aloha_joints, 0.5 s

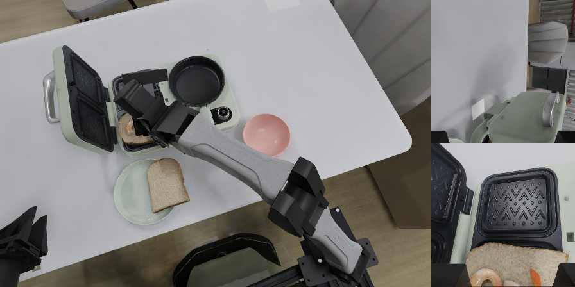R joints 41 137 128 -38 12 37, 466 97 101, 65 28 -71, 10 -95 -29, 26. L joints 28 44 32 -18 22 -76, 279 327 198, 88 6 -47, 47 -1 88, 33. Camera 153 -13 744, 31 -8 -95, -27 -96 -1
[0.493, 0.761, 0.553, -0.319, 0.376, -1.322, 0.44, 0.711, 2.386, 2.239, -0.663, 0.212, 0.643, 0.35]

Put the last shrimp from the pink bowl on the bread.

[0.493, 0.761, 0.553, -0.319, 0.376, -1.322, 0.43, 0.759, 2.064, 1.814, -0.456, 0.254, 0.464, 0.36]
